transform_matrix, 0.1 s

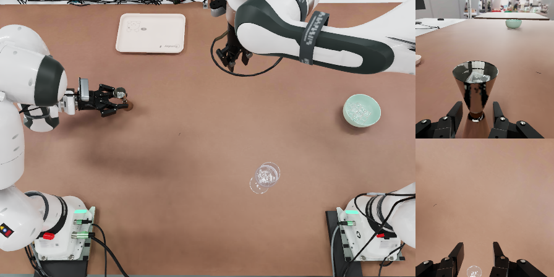R 397 -64 355, -1 0 -100, 50 -86 0, 43. L 443 357 53, 18 -92 -36, -98 -19 0, 45. Camera -78 15 1020, 35 1 -94, 0 -100 -1
right matrix: 0.864 0.503 -0.009 0.397 0.503 -0.864 -0.003 -0.064 -0.009 -0.002 -1.000 0.355; gripper: 0.043
left matrix: 0.074 -0.981 0.179 0.443 -0.349 -0.194 -0.917 0.357 0.934 0.005 -0.357 0.053; gripper: 0.045

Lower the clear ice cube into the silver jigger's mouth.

right matrix: 0.865 0.502 -0.007 0.397 0.502 -0.865 -0.004 -0.064 -0.008 -0.001 -1.000 0.355; gripper: 0.044
left matrix: 0.063 -0.982 0.175 0.443 -0.335 -0.186 -0.924 0.355 0.940 -0.001 -0.341 0.057; gripper: 0.064
